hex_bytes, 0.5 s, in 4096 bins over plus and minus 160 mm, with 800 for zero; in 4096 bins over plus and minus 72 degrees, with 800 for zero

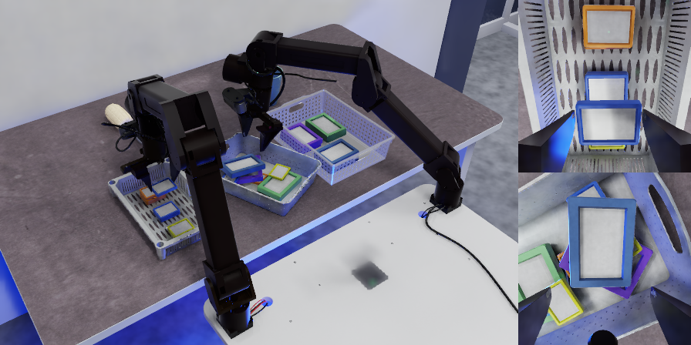R -12 852 1159, -11 98 -17, -51 10 86, 84. L -223 860 1002, 1 100 -1, 81 0 58, 57. Camera 955, 0 64 77, 100 0 0

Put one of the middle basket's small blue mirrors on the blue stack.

8A0827AB089382482B11B81280BAE981C80D80F7B7
